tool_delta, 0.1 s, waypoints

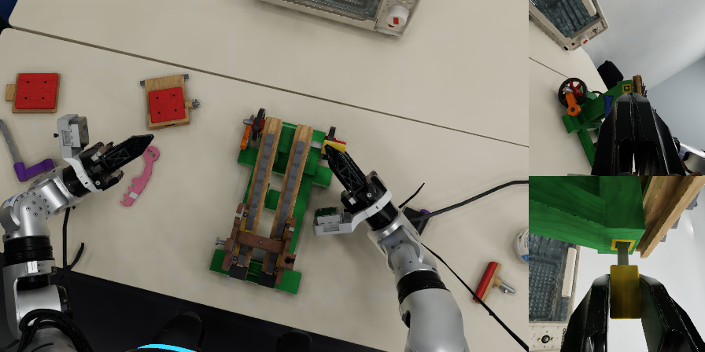R 96 688 223, -61 -29 74, -16 -87 -47, 18. L -170 690 240, 86 -23 45, 4 -85 -52, 0. Camera 808, 0 97 26, 100 0 0

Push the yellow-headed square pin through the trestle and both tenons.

R500500500500500500482 L479494536495495492500
